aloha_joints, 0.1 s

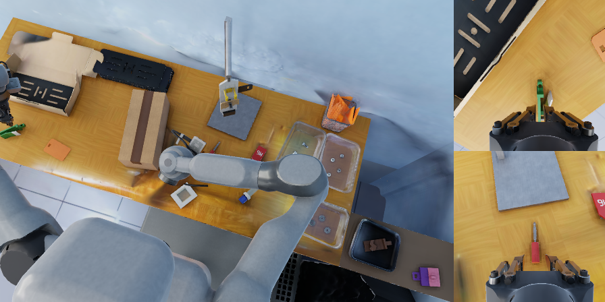R joints 23 74 -83 105 151 26 76, 427 3 41, 38 -10 -92, -26 -96 -1, 37. L joints 121 40 -16 -64 -64 14 46, 317 712 61, -21 22 -95, -73 -69 1, 14. Camera 123 -169 1282, 26 9 -96, 31 -95 0
[2.118, 0.702, -0.281, -1.116, -1.110, 0.247, 0.799, 0.16, 0.400, 1.285, -1.449, 1.830, 2.629, 0.454, 1.323, 0.42]

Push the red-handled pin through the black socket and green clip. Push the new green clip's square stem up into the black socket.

[2.174, 0.682, -0.309, -1.086, -1.126, 0.244, 0.782, 0.15, 0.366, 1.288, -1.471, 1.784, 2.613, 0.440, 1.287, 0.40]
